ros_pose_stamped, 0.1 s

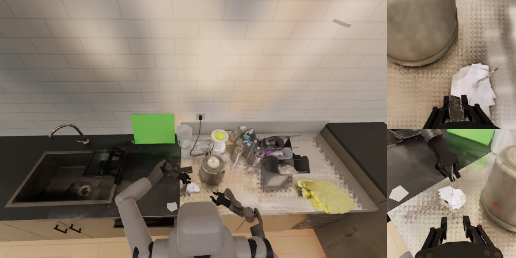R 344 -117 138, 60 72 -34, 77 -64 0, 27. L 495 43 58, 1 -67 -74, -100 -1 0, 20. Camera -90 47 1247, 69 -3 -72, -3 -100 2
right_pose: {position: {x: 0.3442, y: -0.1170, z: 0.1382}, orientation: {x: -0.740, y: -0.347, z: -0.522, w: 0.244}}
right_gripper: {position: 0.0268}
left_pose: {position: {x: 0.4953, y: 0.0428, z: 0.0581}, orientation: {x: 0.665, y: -0.656, z: 0.254, w: 0.252}}
left_gripper: {position: 0.0196}

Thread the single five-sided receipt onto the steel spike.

right_pose: {position: {x: 0.3442, y: -0.1171, z: 0.1380}, orientation: {x: -0.740, y: -0.347, z: -0.523, w: 0.243}}
right_gripper: {position: 0.0273}
left_pose: {position: {x: 0.4881, y: 0.0664, z: 0.0672}, orientation: {x: 0.665, y: -0.655, z: 0.255, w: 0.251}}
left_gripper: {position: 0.0190}
